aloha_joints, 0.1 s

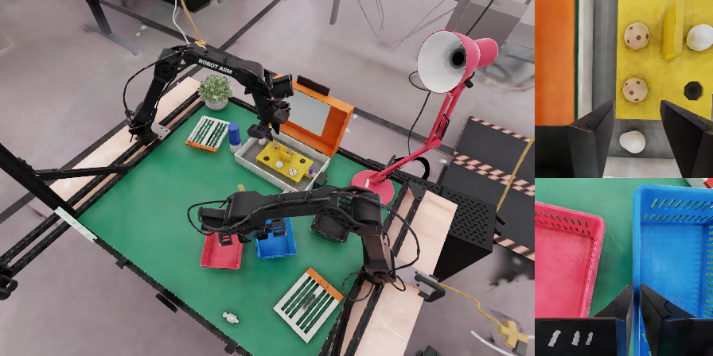R joints 26 112 86 -67 16 74, -113 -119 93, 27 9 -96, 66 -74 12, 5. L joints 33 124 100 -51 9 34, 235 42 89, 0 -31 -95, -100 2 -1, 36. Camera -389 -344 914, 46 31 -83, 55 -83 0
[0.581, 2.172, 1.750, -0.888, 0.151, 0.585, 0.45, 0.460, 1.955, 1.504, -1.163, 0.285, 1.298, 0.06]

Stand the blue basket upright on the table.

[0.581, 2.172, 1.750, -0.888, 0.151, 0.584, 0.46, 0.453, 1.998, 1.553, -1.198, 0.290, 1.262, 0.00]
